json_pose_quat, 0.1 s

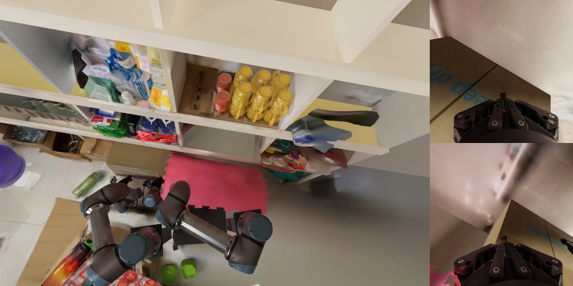R 425 273 255, 65 -10 -75, -17 95 -27, 0. L 503 547 114, 66 -25 -71, -7 92 -39, 0. Camera 76 -3 1923, 34 -12 -93, -14 -99 7
{"right": {"position": [0.425, 0.273, 0.255], "rotation": [0.337, -0.126, 0.928, -0.098], "gripper": 0.000}, "left": {"position": [0.503, 0.547, 0.114], "rotation": [0.338, -0.101, 0.920, -0.173], "gripper": 0.000}}

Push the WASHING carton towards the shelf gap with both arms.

{"right": {"position": [0.434, 0.270, 0.262], "rotation": [0.341, -0.121, 0.927, -0.101]}, "left": {"position": [0.520, 0.547, 0.129], "rotation": [0.351, -0.091, 0.916, -0.171]}}
